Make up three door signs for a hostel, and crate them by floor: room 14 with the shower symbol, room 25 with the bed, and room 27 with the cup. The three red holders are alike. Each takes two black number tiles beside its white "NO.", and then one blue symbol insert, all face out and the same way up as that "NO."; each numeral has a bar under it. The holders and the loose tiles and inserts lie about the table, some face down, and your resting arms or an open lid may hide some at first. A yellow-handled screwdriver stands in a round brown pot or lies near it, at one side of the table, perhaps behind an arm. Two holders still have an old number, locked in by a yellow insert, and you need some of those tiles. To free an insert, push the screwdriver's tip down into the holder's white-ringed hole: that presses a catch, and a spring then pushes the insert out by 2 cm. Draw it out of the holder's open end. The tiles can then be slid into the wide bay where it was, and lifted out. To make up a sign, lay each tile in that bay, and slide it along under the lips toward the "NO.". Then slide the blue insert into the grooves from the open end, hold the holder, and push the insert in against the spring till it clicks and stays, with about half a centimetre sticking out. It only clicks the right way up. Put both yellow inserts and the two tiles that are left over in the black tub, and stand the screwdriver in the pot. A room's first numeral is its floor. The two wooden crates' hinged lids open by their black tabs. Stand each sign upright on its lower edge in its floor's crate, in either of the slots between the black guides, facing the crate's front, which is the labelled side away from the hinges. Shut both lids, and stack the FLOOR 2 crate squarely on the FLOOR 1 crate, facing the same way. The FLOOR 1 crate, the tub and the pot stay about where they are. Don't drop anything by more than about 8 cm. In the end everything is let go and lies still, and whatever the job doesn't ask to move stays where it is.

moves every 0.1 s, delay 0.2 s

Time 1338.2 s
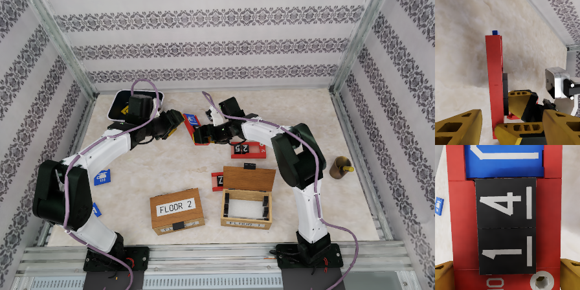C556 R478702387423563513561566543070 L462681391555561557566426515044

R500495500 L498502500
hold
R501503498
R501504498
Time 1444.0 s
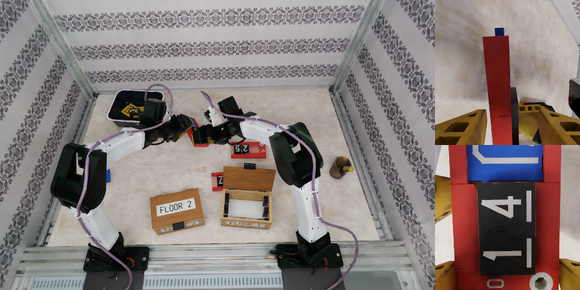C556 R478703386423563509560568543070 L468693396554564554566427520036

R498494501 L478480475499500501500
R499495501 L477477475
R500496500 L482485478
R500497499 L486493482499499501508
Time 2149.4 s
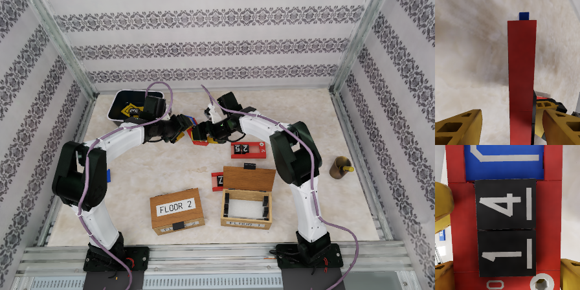C556 R477700386422563503560572536070 L467694394554570547567430526044

L502497502
L501496503
L501495503
L501495503
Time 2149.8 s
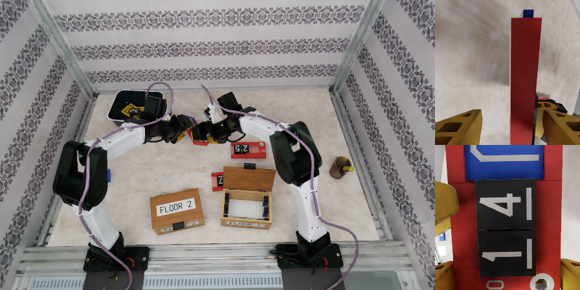C556 R477700386422563503560572536070 L468695394554570547566430528044

L501496502
L500497502
hold
hold
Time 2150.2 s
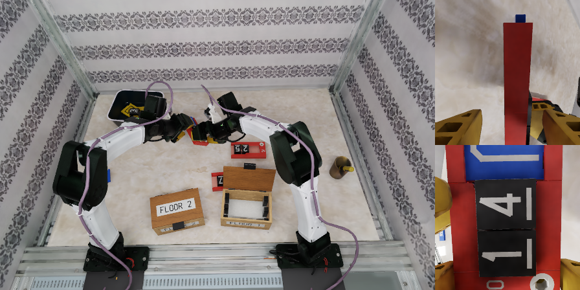C556 R477700386422563503560572536070 L468693395554569548566430528044

hold
hold
hold
L500501499500500500464
L500501499500500500464
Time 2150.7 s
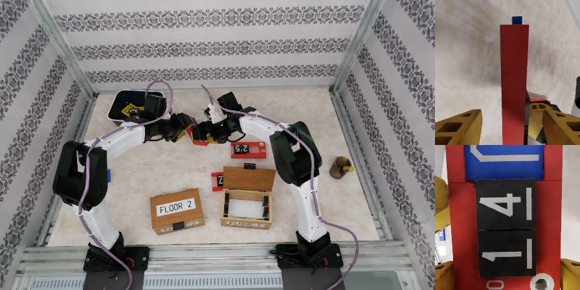C556 R477700386422563503560572536070 L468693395554569548565430527044

L500501499500500500482
L500501499500500500493
L499501499500500500493
L500501499500500500493
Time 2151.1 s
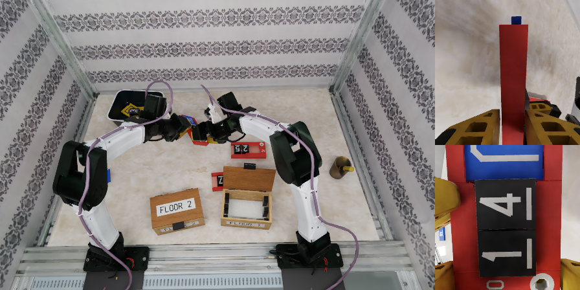C556 R477700386422563503560572536070 L468693395554569548565429527016

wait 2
R500500500500500500522
R500500500500500500522
R500500499500500500515
R502503497
R502504496
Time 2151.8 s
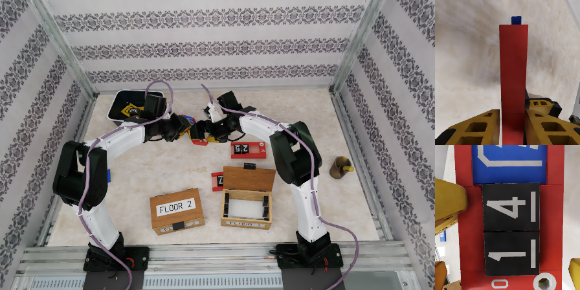C556 R477699387422562504559572537091 L468693396553569548566430528016

R502505496
R511501494497499498500
R520498491496499498500
R530491491495499497500
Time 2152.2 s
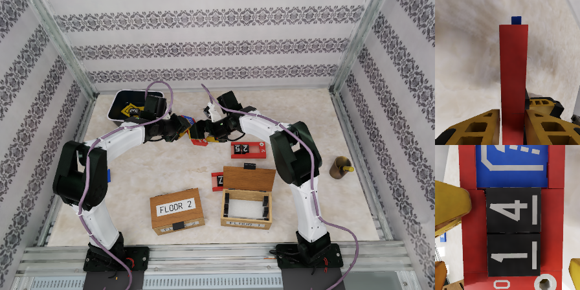C556 R477699387421562504559572538091 L467694395553570548566430528016

R535484491495500497500
R536478491496501497500
R528475490
R521474491500501499500
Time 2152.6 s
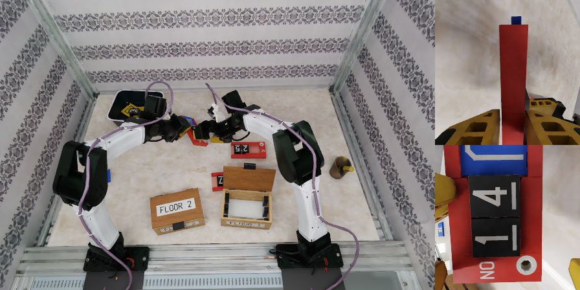C556 R484699387423564502560572535091 L467694395553570548566430528016

R517478493500502499500
R515482494
R511488494
R507492493
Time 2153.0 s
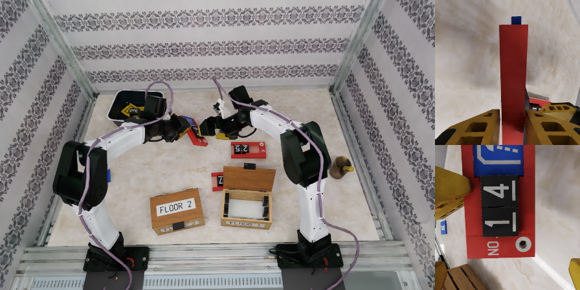C556 R487694387423563503560571537091 L467694395553570548566430528016

R502494493
R500495493
R499496493
R498497493
R499497494
R501497495
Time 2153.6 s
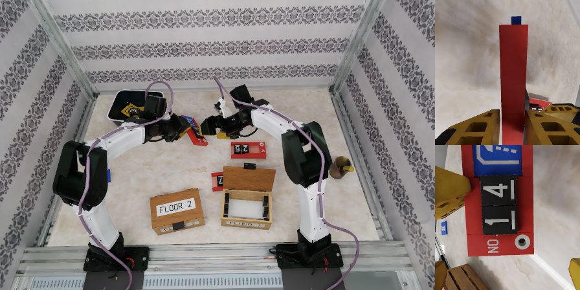C556 R487694387423564503560571536091 L467694395553569548566430528016

R503497497
R503497497
R503497497
R503497497
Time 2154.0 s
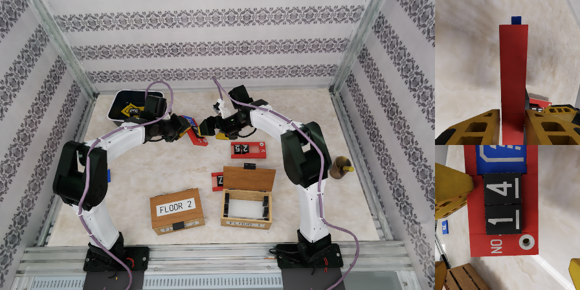C556 R486694386423564503560572536091 L467694395553569548566430528016

R502495498
R501494500
R500495500
hold
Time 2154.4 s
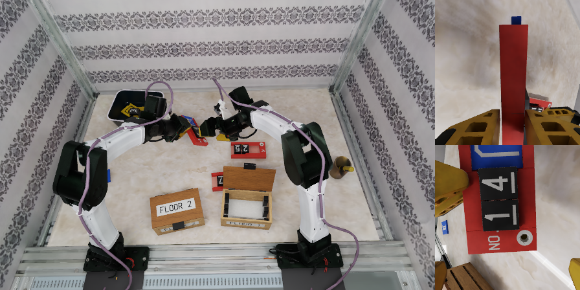C556 R487693385423564503561571534091 L468694395554569548566430528016

hold
R501502500
R501502500
hold
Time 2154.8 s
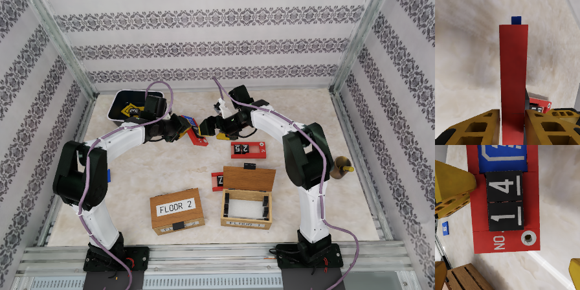C556 R487693385424564504561571534091 L468694395554569548566430528016

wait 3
R493504503501499501500
R486506506502499503500
R481511505502498503500
R480515504
R482521503
R485525504497499500500
